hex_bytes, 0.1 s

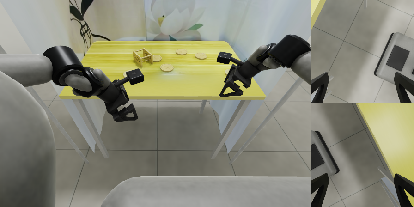R 273 392 463, -38 90 20, 46 0 89, 89. L -88 387 352, 45 87 21, 42 0 -91, 89. Base. Camera 499, 0 72 69, 100 0 0

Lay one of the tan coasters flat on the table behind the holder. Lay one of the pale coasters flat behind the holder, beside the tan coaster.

7F48068007FE7FA808020800800800800800800022800800800
